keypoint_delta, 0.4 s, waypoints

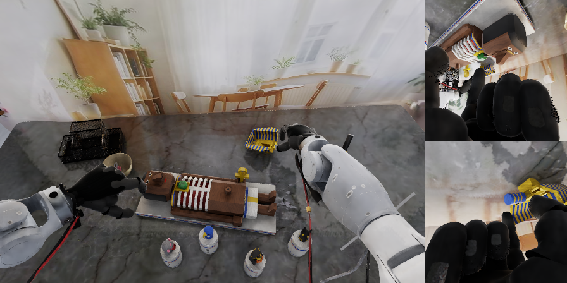R 222 652 562, -58 75 30, -47 0 -89, 34, tips -18 -129 217, -4 -164 202, -6 -114 116, 1 -118 100, 4 -112 83. L -203 560 300, 56 82 -13, 33 -8 94, 43, tips -24 141 199, -14 189 192, -14 134 98, -5 130 90, 3 129 80. Camera 711, -1 75 66, 100 2 0

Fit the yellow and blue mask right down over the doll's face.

R500512501502501503498502495t500500500i500500500m500500500r500500500l500500500 L500500500499500496501500504t500500500i499501500m500500500
